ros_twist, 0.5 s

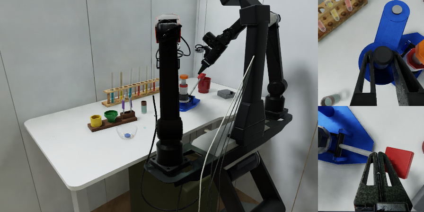R 381 -209 163, 52 23 -82, 41 -91 0, 0. L 393 8 214, 66 -55 -51, -64 -77 -1, 20. Camera -496 756 501, 73 -57 -39, -61 -79 0

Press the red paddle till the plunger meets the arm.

right_twist: {linear: {x: 0.001, y: 0.000, z: 0.000}, angular: {x: 0.00, y: 0.00, z: 0.00}}
right_gripper: {position: 0.000}
left_twist: {linear: {x: -0.039, y: -0.072, z: 0.000}, angular: {x: -0.01, y: 0.00, z: 0.47}}
left_gripper: {position: 0.020}
